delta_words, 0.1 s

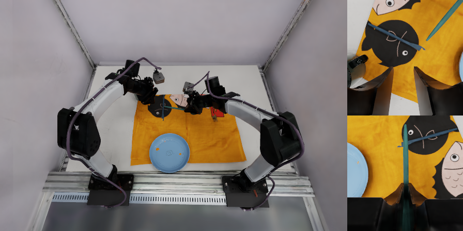R 59 723 442, -82 54 19, 26 5 97, 7. L -109 698 489, 61 74 28, 43 -1 -90, 34. Camera 850, 0 87 49, 100 0 0

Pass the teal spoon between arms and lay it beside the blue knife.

R left 31 up 28 away 21 tipaway 2 cw 17 close 7 L left 26 up 4 away 20 tipnear 1 ccw 16 tipleft 2 close 1
